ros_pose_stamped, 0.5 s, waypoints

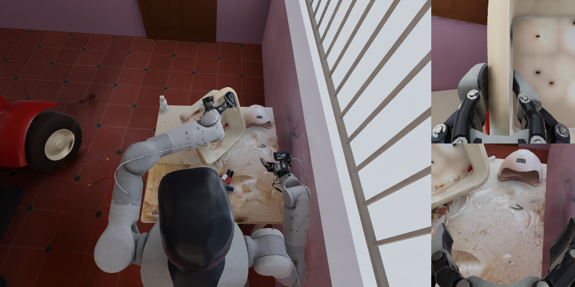R 458 -349 201, 94 24 -25, 24 -97 -1, 126. L 675 -31 350, 93 6 -37, -32 -37 -87, 27. Camera -101 -44 1213, 52 -2 -85, 1 -100 2
right_pose: {position: {x: 0.4582, y: -0.3491, z: 0.2014}, orientation: {x: -0.786, y: -0.092, z: -0.606, w: 0.079}}
right_gripper: {position: 0.1262}
left_pose: {position: {x: 0.6752, y: -0.0310, z: 0.3505}, orientation: {x: -0.693, y: 0.452, z: -0.450, w: 0.336}}
left_gripper: {position: 0.0268}

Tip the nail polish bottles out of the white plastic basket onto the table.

left_pose: {position: {x: 0.6997, y: 0.0883, z: 0.3180}, orientation: {x: -0.850, y: 0.261, z: -0.376, w: 0.261}}
left_gripper: {position: 0.0000}
